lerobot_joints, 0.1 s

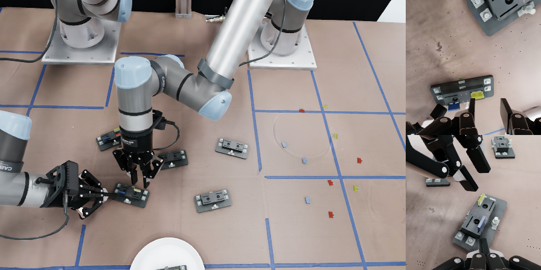R joints 78 -51 95 -110 -48 -123, 617 -187 20, -15 72 -68, 98 20 0, 0. L joints -124 -128 -94 -22 105 172, 591 -104 61, 48 -1 -88, 34 93 17, 32. Camera 871 14 798, -50 6 -86, 2 100 6
{"right_j1.pos": 77.9, "right_j2.pos": -51.4, "right_j3.pos": 94.5, "right_j4.pos": -110.4, "right_j5.pos": -47.8, "right_j6.pos": -123.2, "right_grip.pos": 0, "left_j1.pos": -124.3, "left_j2.pos": -128.3, "left_j3.pos": -93.7, "left_j4.pos": -22.4, "left_j5.pos": 105.4, "left_j6.pos": 171.6, "left_grip.pos": 37}

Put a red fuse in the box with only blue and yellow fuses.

{"right_j1.pos": 77.9, "right_j2.pos": -51.4, "right_j3.pos": 94.5, "right_j4.pos": -110.4, "right_j5.pos": -47.8, "right_j6.pos": -123.2, "right_grip.pos": 0, "left_j1.pos": -124.5, "left_j2.pos": -128.1, "left_j3.pos": -93.5, "left_j4.pos": -22.6, "left_j5.pos": 106.0, "left_j6.pos": 171.6, "left_grip.pos": 36}
